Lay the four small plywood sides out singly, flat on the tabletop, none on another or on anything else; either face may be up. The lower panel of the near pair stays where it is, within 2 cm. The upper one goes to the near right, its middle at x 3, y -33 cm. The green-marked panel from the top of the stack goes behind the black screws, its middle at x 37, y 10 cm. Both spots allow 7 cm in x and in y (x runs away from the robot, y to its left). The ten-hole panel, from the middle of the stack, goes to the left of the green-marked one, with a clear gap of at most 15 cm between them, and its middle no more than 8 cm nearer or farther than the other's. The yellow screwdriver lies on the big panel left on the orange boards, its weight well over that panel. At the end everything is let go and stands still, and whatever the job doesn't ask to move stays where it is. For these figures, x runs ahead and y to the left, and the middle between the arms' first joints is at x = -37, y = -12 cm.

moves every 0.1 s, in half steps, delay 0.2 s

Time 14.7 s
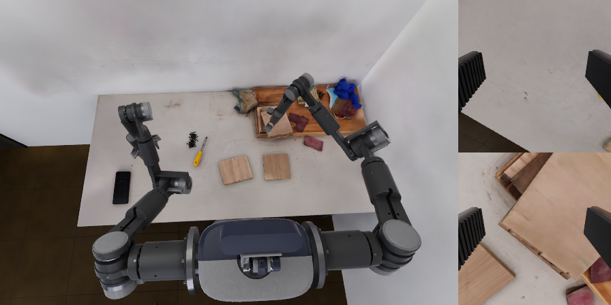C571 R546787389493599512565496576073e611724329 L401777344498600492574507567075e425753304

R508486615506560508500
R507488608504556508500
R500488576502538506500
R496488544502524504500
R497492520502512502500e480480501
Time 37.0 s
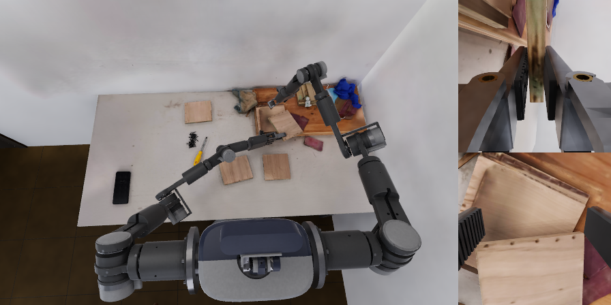C571 R553785413489597521588500547073e606723331 L563792377591522534521403509011e426766292

hold
hold
hold
hold
R506490500 L482502501500496500490
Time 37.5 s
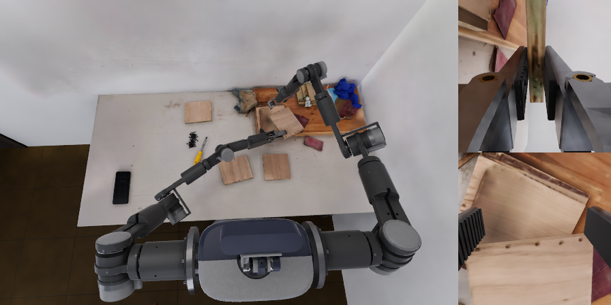C571 R553785413489597521588500547073e607723331 L563791377591521535520402508011e424767291

R514478501 L466502502500494500490
R534470500 L428506500498486500490
R550468496 L396504503498478500490
R570480493 L376510500498474500490
R579494490 L374510498496472498490
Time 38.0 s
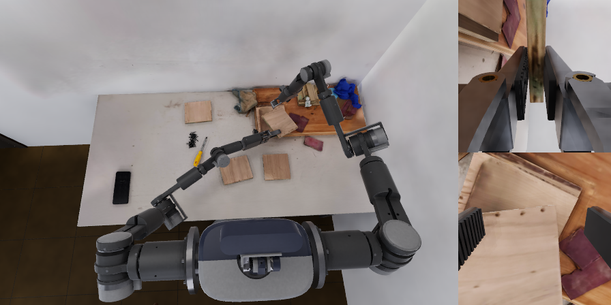C571 R559781412489597520588500547073e612723330 L549790378587521544519402510011e419773281

R585498488 L374510498496472498490
R587500486 L370508500496472500490
R583500486 L372508506496472500490
R579500486 L371506510496472498490
R557500491 L377506516496474498490
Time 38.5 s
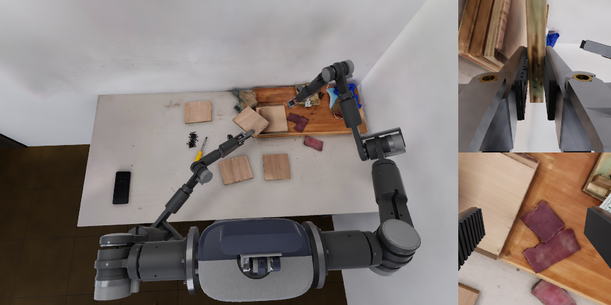C571 R579779409489597521588500547073e626725328 L515792379574523564515403517011e415784254

R538500494 L375504522498474500490
R518500497 L376502528498472500490
R508502500 L376504534496472500490
L380502538496474500490e481500489
L378500542498474500490e476500499
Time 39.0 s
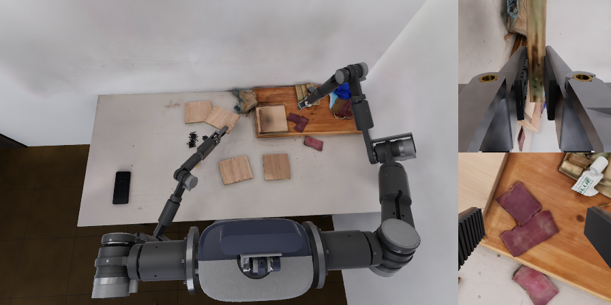C571 R587778408489597521588500547073e634727325 L483793386556525579510403523011e414786241

L378504544500476502490
L378504546498474500490
L380502546498474500490
L380498546498474500490
L380500544498476500490
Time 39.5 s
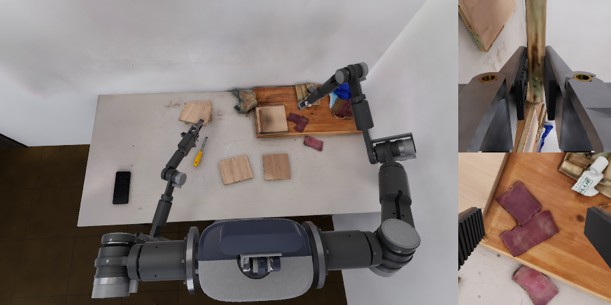C571 R587778408489597521588500547073e634727325 L451794397536526590504404527011e413785240

L382500544498476500490e495496528
L390510541494476502490
L402518537490480504490
L412526534484484503490e488492545
L418532532482486503490e479490551
